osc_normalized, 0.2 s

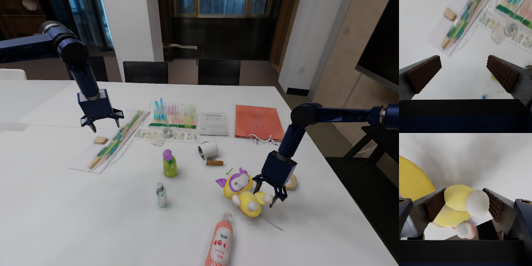R 417 -244 86, -16 19 -97, -76 -64 0, 58. L 619 337 265, 35 15 -92, 38 -92 0, 75. Base. Camera 19 1 688, 80 -2 -60, -3 -100 0

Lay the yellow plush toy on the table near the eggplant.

[-0.002, -0.001, -0.072, 0.000, 0.000, 0.000, -0.28, 0.000, 0.000, 0.000, 0.000, 0.000, 0.000, -1.00, 0.000, 0.000, 0.000]
